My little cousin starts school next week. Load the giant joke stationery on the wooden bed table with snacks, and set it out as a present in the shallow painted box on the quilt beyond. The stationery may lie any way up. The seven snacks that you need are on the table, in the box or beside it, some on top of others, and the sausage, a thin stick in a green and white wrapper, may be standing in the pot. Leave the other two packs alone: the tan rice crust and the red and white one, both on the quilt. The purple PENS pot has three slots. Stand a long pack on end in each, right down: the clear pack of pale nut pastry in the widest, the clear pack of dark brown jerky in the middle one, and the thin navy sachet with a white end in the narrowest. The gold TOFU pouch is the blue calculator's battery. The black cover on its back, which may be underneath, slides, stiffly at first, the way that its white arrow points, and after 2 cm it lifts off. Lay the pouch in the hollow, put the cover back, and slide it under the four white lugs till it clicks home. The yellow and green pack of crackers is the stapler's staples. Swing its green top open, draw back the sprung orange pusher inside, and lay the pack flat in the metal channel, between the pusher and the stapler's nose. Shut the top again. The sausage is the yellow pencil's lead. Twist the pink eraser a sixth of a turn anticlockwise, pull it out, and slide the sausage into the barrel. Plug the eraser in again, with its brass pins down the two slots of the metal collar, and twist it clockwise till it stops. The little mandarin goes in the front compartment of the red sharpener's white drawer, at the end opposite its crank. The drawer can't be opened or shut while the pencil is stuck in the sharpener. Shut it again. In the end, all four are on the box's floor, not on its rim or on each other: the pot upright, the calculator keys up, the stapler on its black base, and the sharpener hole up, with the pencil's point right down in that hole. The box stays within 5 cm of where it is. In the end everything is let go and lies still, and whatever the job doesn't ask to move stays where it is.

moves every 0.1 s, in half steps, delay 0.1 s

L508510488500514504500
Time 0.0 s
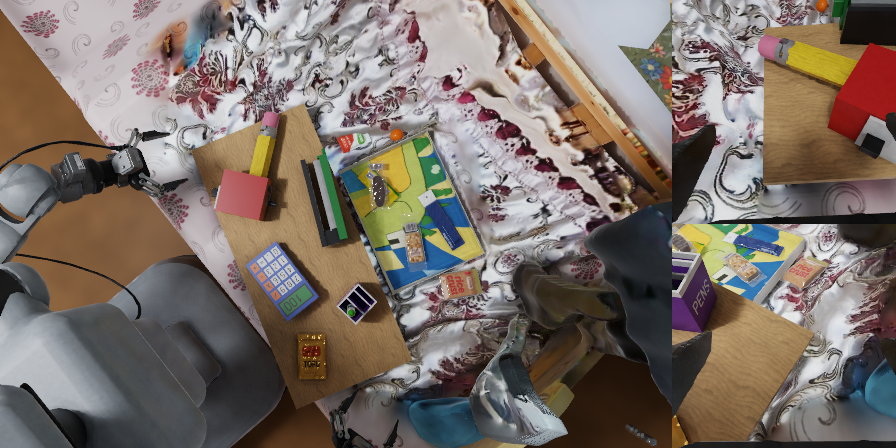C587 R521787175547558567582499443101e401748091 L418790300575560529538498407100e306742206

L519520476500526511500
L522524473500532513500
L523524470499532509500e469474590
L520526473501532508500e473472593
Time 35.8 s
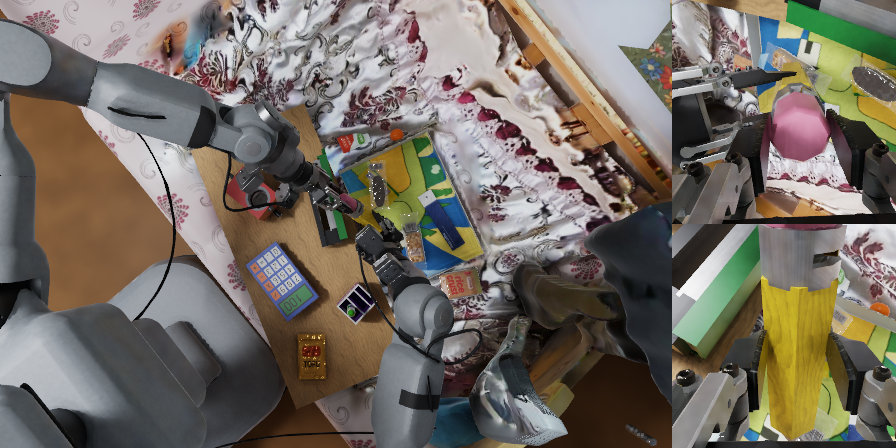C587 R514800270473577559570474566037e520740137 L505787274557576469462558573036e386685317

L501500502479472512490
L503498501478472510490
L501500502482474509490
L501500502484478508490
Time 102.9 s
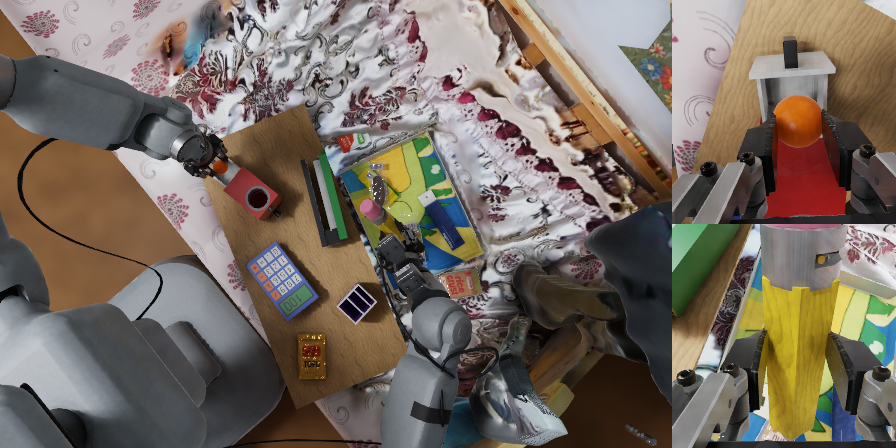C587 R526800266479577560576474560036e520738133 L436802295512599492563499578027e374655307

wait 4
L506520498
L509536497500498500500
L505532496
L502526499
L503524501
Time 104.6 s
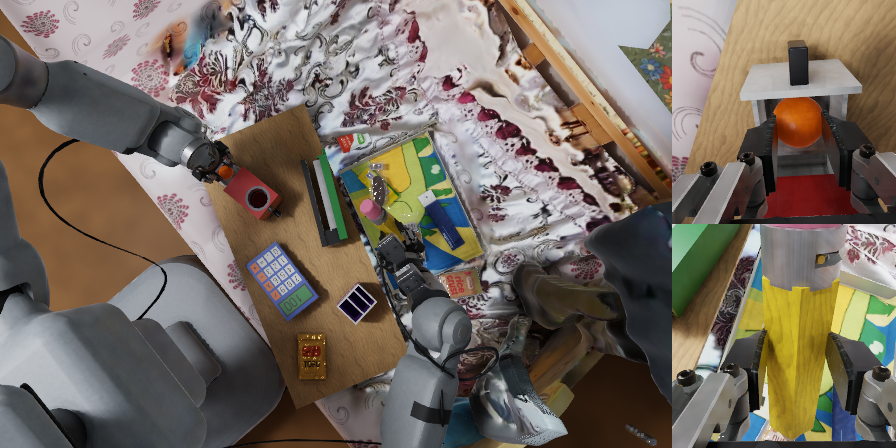C587 R526800266479577560576474560036e520738133 L436814294512599492562499578027e381663311

L503506503
hold
hold
hold
L503500501502500499514
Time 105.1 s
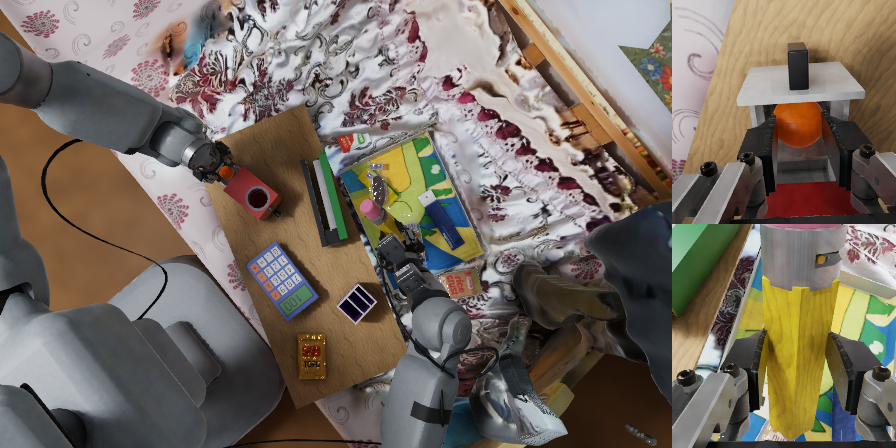C587 R526800266479577560576474560036e520738133 L437815295512599492562499578027e381664311

L501498502502500499507
hold
hold
hold
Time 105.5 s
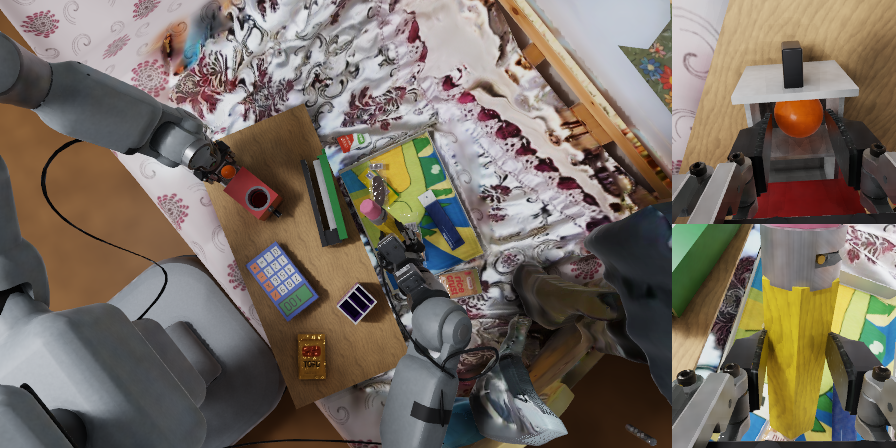C587 R526800266479577560576474560036e520738133 L437815295512599493562498578034e381663311

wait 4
L499488498
L499474498
L499442503497500499500
L496420506497500497500
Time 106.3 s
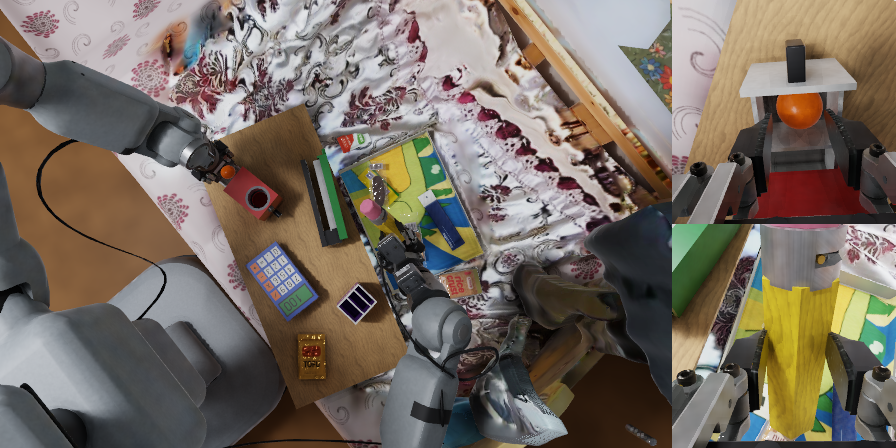C587 R526800266479577560576474560036e520738133 L436811294511599492562499578034e378661310

L478450527495500487500
L456490537489500481500
L438510540486496486500
L464534535492496490500
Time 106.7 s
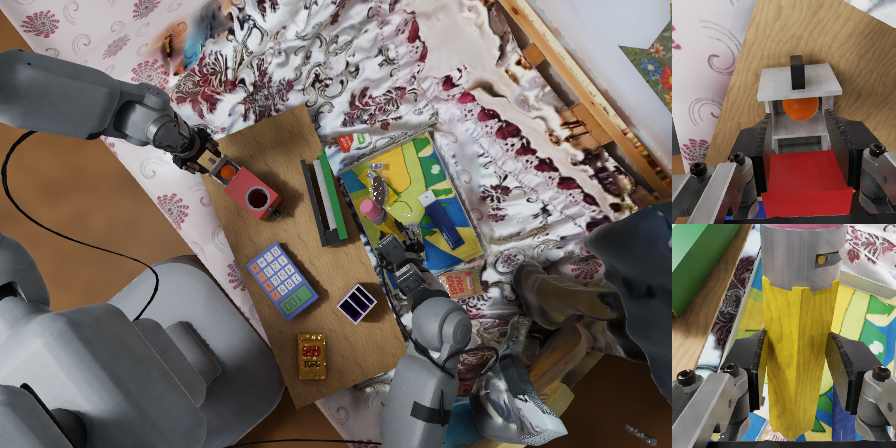C587 R526800266479577560576474560036e520738133 L430803298520597485563499577034e363658307

L486560520495498491500
L492546507
L505530496
L526526488
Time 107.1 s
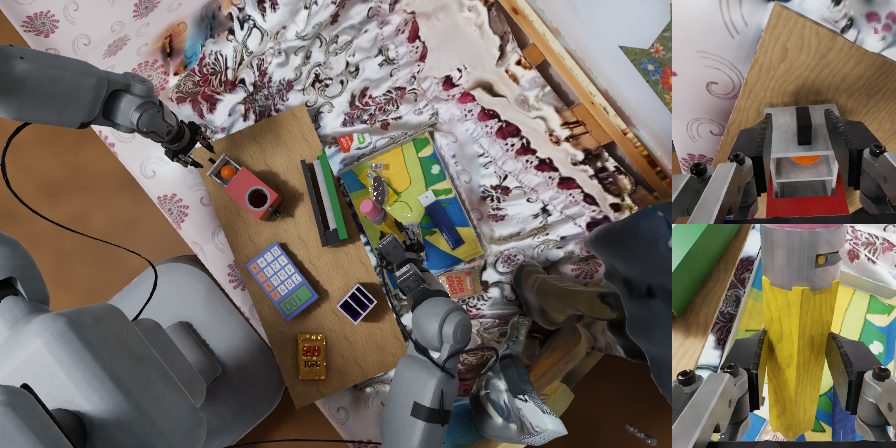C587 R526800266479577560576474560036e520738133 L427812301525595482562498578034e359664309

L530520476
L533508473
L538500471
L538500469
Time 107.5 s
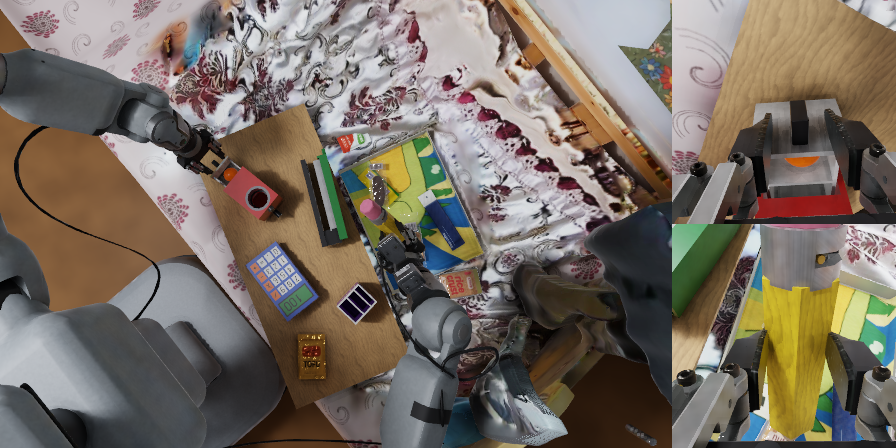C587 R526800266479577560576474560036e520738133 L433814298525595483562498578034e365667311

L536500470
L534500470
L526500478
L516500486
